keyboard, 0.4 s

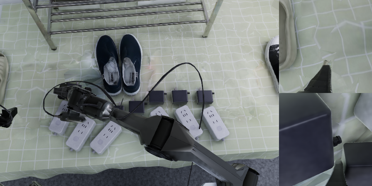R -245 814 350, -35 80 49, -91 -41 1, 56. L -434 719 253, 13 74 66, 98 -1 -19, 74. Camera 854, 0 92 39, 100 0 0

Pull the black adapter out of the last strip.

R> w1 x6
